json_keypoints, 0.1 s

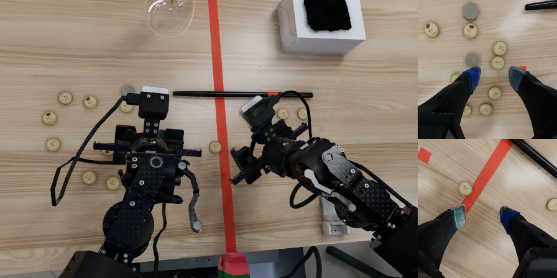R 279 -28 47, 34 21 -91, 55 -83 1, 44. L 302 149 43, 47 -4 -88, -9 -100 -1, 39. Camera 151 201 701, 20 -24 -95, -6 -97 23
{"right": {"points": [238.3, -53.5, 156.8, 261.7, -1.1, 46.6, 297.2, -54.6, 47.4]}, "left": {"points": [245.3, 154.2, 148.4, 299.4, 120.1, 42.7, 304.9, 178.7, 43.0]}}

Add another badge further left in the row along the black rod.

{"right": {"points": [228.6, -34.9, 152.3, 249.0, 19.6, 42.4, 286.8, -33.2, 42.4]}, "left": {"points": [244.7, 187.3, 148.5, 302.1, 156.2, 43.5, 305.0, 215.5, 44.3]}}
